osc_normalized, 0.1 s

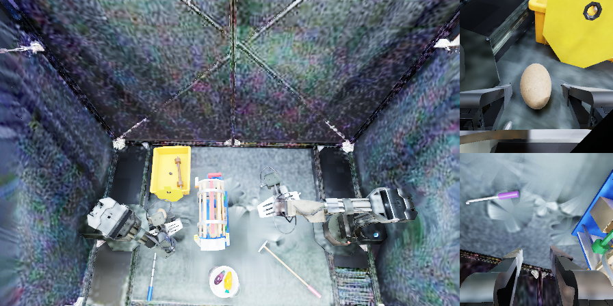R 54 -154 240, 33 11 -94, -35 94 -1, 30. L 49 316 21, 75 33 -57, 41 -91 1, 64. Camera -225 -6 1236, 45 2 -89, 2 -100 -1

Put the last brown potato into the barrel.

[0.000, 0.000, 0.000, 0.000, 0.000, 0.000, 0.07, 0.000, 0.000, 0.000, 0.000, 0.000, 0.000, -1.00]
